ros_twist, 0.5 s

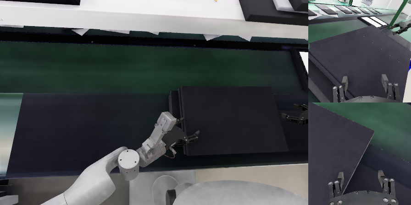R 319 -444 168, 59 33 -74, 50 -87 1, 71. L 266 3 166, 48 -84 -26, -74 -54 40, 70. Camera 157 198 753, 33 -12 -94, -5 -99 11

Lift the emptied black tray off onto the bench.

right_twist: {linear: {x: 0.001, y: 0.033, z: 0.001}, angular: {x: 0.44, y: 0.02, z: -0.24}}
right_gripper: {position: 0.071}
left_twist: {linear: {x: 0.001, y: 0.000, z: 0.000}, angular: {x: 0.00, y: 0.00, z: 0.00}}
left_gripper: {position: 0.070}
